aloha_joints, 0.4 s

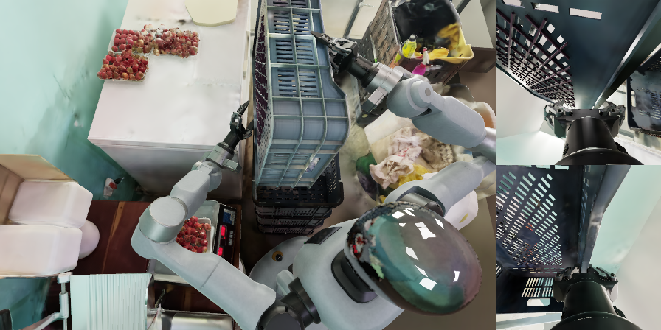R joints -108 3 103 131 11 -22 -20, 499 -267 715, 95 30 11, -10 -7 99, 16. L joints 147 68 -66 -87 -17 -23 -54, 576 -138 392, 35 -92 15, -20 -23 -95, 102. Camera 108 225 1305, 31 -22 -93, -58 -81 0
[2.563, 1.195, -1.145, -1.512, -0.303, -0.398, -0.945, 1.00, -1.883, 0.058, 1.794, 2.291, 0.187, -0.388, -0.353, 0.16]

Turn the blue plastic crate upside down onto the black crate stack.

[2.496, 1.194, -1.103, -1.513, -0.259, -0.332, -0.896, 1.00, -1.954, 0.281, 1.724, 2.367, 0.132, -0.245, -0.250, 0.10]
